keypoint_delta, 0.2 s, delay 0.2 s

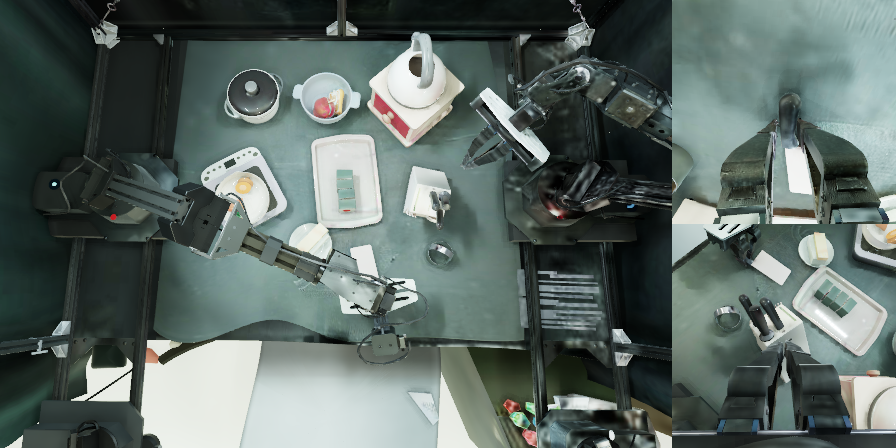R 230 712 243, -50 80 -33, -67 -11 74, 0. L 90 929 21, 15 99 2, -97 15 -17, 13. Camera 946, -1 98 18, 100 1 0

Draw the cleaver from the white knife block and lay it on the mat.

R500500500500500500500501500 L499503501502499500494501499
